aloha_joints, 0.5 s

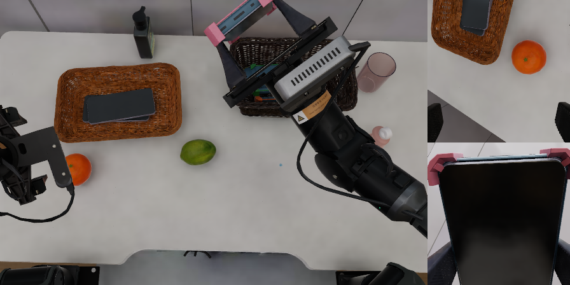R joints 40 75 -53 -3 -38 -29, 323 -37 498, 70 62 35, 44 -76 47, 79. L joints 6 59 -46 0 58 75, 227 328 241, 41 5 -91, -85 -33 -40, 99. Camera 3 1 907, 35 0 -94, 2 -100 1
[0.102, 1.021, -0.798, 0.005, 1.013, 1.315, 0.99, 0.698, 1.307, -0.932, -0.047, -0.661, -0.500, 0.80]

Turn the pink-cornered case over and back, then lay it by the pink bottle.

[0.102, 1.021, -0.798, 0.005, 1.013, 1.315, 1.00, 0.633, 1.126, -0.797, -0.055, -0.989, -0.593, 0.38]
